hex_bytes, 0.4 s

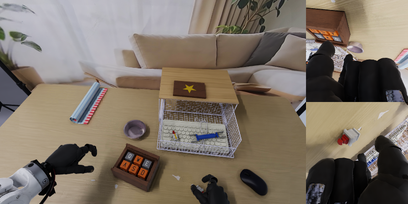R 172 668 213, -51 39 76, -85 -14 -50, 37, tips -4 -121 210, 8 -165 203, -20 -127 106, -7 -125 94, 13 -116 90. L -223 569 262, 71 71 3, -3 -1 100, 36, tips -22 131 208, -3 173 204, -19 130 105, -5 129 94, 12 123 88. Camera 719, 0 72 70, 100 1 0

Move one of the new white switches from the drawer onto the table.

8197F78078157D87F59858008008008008008008008008008008008008008008008008008008008008009CF800800800800800800800800800800800800800800800
